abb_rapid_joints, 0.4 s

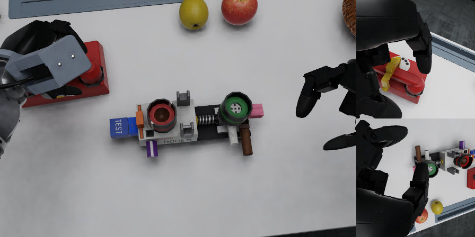R joints -7 -86 9 -18 36 11 28, 227 -170 218, -37 59 -72, 90 43 -12, 45, tips 3 55 130, 1 109 124, -41 42 60. L joints -54 60 -59 23 -25 13 -4, 378 161 144, -9 -54 -83, -99 14 1, 60, tips 1 -50 121, -3 -123 127, -40 -49 61. Camera 54 30 776, 34 -3 -94, -8 -100 0
T_ROB_R: MoveAbsJ [-7.0,-85.7,9.2,-18.0,36.5,10.7,28.3], vmax, fine, tool0;
T_ROB_R: g_MoveTo 45.1;
T_ROB_R: Set_thumb [2.6,55.3,129.5];
T_ROB_R: Set_index [0.8,109.2,124.2];
T_ROB_R: Set_middle [-40.9,41.8,59.8];
T_ROB_L: MoveAbsJ [-53.9,60.3,-58.9,23.3,-25.2,13.0,-3.9], vmax, fine, tool0;
T_ROB_L: g_MoveTo 59.6;
T_ROB_L: Set_thumb [0.8,-49.5,120.6];
T_ROB_L: Set_index [-2.6,-123.0,127.4];
T_ROB_L: Set_middle [-39.6,-48.8,60.6];

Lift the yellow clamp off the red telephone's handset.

T_ROB_R: g_MoveTo 49.9;
T_ROB_R: Set_thumb [2.7,55.8,129.5];
T_ROB_R: Set_index [0.9,108.8,124.1];
T_ROB_L: MoveAbsJ [-56.3,59.7,-58.8,32.4,-23.0,14.9,-3.3], vmax, fine, tool0;
T_ROB_L: g_MoveTo 65.9;
T_ROB_L: Set_thumb [0.9,-49.8,120.6];
T_ROB_L: Set_index [-2.4,-122.2,127.4];
T_ROB_L: Set_middle [-39.6,-48.8,60.5];
